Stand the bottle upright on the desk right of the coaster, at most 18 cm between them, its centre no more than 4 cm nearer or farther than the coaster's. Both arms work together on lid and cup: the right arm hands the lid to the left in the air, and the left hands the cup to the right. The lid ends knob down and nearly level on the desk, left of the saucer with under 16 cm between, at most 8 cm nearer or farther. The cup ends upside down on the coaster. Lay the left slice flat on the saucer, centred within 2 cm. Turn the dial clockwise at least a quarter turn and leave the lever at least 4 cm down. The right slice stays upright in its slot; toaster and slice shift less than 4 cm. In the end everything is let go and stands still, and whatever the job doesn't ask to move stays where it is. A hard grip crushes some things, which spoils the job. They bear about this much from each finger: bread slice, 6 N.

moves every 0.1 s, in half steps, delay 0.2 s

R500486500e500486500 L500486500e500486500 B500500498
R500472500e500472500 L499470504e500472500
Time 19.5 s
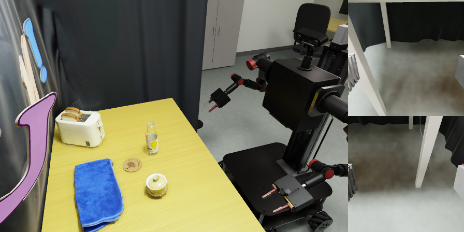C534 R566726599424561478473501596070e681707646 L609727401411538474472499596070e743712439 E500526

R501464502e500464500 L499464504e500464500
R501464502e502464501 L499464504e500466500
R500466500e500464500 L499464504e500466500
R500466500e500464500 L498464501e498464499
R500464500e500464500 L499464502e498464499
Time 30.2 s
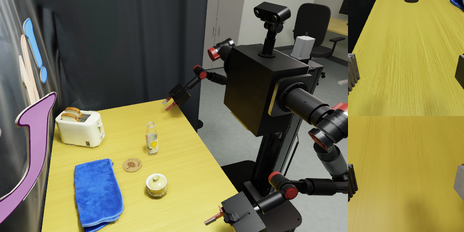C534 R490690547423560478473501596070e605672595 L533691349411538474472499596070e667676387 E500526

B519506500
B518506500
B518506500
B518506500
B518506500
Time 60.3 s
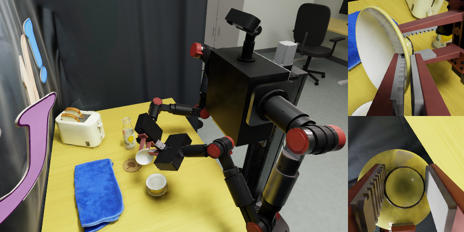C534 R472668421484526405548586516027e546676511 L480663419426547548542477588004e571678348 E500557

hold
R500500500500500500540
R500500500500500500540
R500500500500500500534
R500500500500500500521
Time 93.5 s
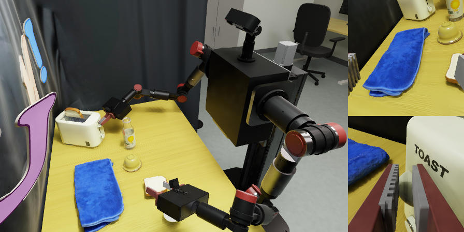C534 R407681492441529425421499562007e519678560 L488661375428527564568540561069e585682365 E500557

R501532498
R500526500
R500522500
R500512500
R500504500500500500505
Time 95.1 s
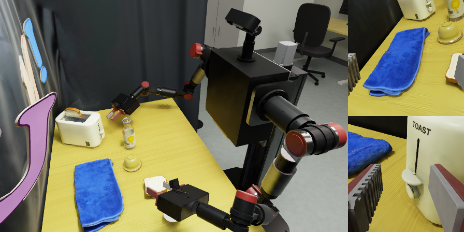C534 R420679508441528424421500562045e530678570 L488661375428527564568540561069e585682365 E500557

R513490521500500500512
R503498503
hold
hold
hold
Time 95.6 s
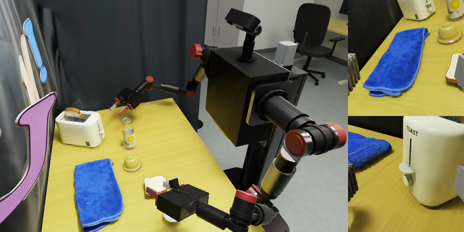C534 R423676514441528425421500562070e534677576 L488661375428527564568540561069e585682365 E500557

hold
hold
hold
hold
hold
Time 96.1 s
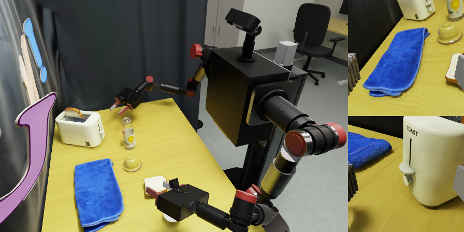C534 R423676514441528425421500562070e534677576 L488661375428527564568540561069e585682365 E500557

hold
hold
hold
hold
hold
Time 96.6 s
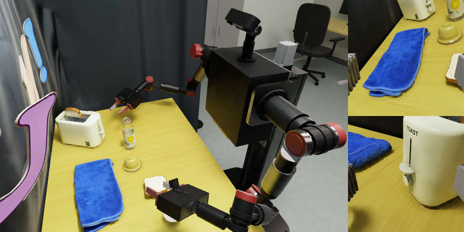C534 R423676514441528425421500562070e534677576 L488661375428527564568540561069e585682365 E500557

done
